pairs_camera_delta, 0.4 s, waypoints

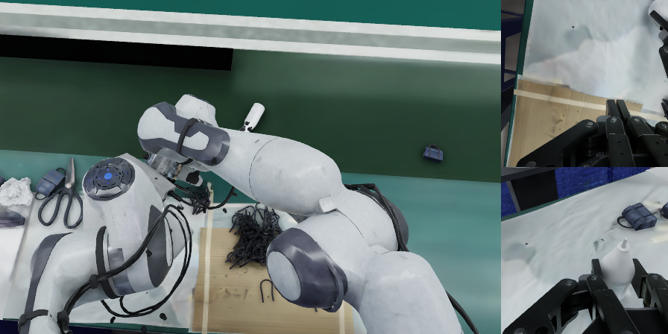R -277 151 1016, -49 86 14, -83 -51 25, 32. L -170 160 895, 4 44 90, -16 -88 44, 4. Camera 1019, 0 -43 -90

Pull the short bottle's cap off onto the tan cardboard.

R: position x=-2 y=+1 z=+9 rotation rx=+0.4 ry=+0.0 rz=+0.2 grip=-32 | L: position x=+39 y=+40 z=-4 rotation rx=+0.4 ry=-2.7 rz=-0.3 grip=-3
